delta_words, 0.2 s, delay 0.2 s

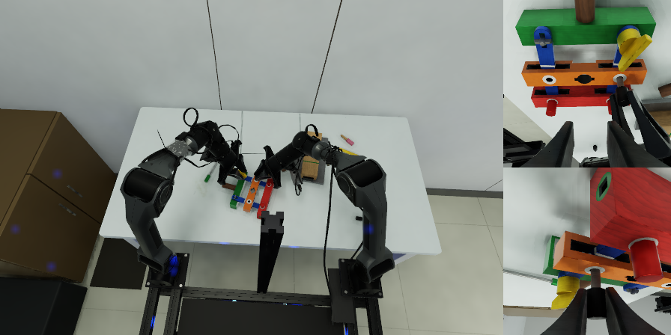R 18 932 495, -66 75 -12, 19 1 -98, 14. L -43 867 470, 47 87 -15, 31 0 95, 25. Camera 1016, -1 87 49, 100 1 0

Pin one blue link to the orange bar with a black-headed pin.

R left 2 down 2 near 1 tipaway 0 close 2 L right 0 tipaway 0 open 1
